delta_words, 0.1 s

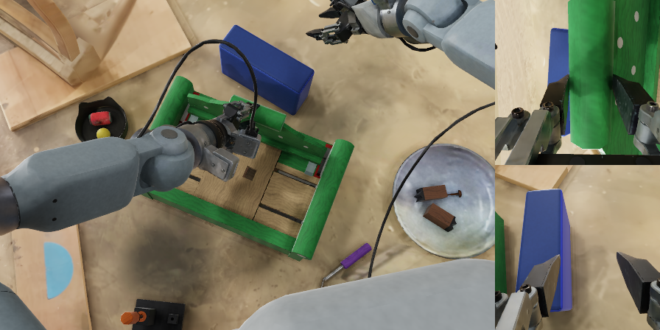R 148 971 585, -56 74 37, 55 1 83, 52. L 13 985 386, 50 68 53, -28 71 -65, 36. Camera 1221, 0 96 27, 100 0 0

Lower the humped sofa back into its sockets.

R right 0 tipaway 0 close 1 L down 3 tipaway 0 close 14
